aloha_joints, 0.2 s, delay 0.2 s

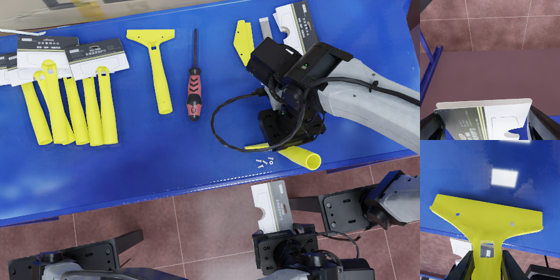R joints 35 89 56 -65 -17 29, 151 -143 58, -29 15 -95, 7 -98 -18, 22. L joints -100 129 97 -60 -20 82, -13 -111 5, 35 -2 -94, 3 100 -1, 67. Camera 75 7 799, 15 -3 -99, -20 -98 0
[-1.741, 2.260, 1.701, -1.053, -0.357, 1.426, 0.68, 0.618, 1.562, 0.974, -1.131, -0.295, 0.504, 0.23]

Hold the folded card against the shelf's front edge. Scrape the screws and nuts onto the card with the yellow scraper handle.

[-1.721, 2.291, 1.752, -1.085, -0.359, 1.451, 0.27, 0.618, 1.562, 0.974, -1.131, -0.295, 0.504, 0.00]
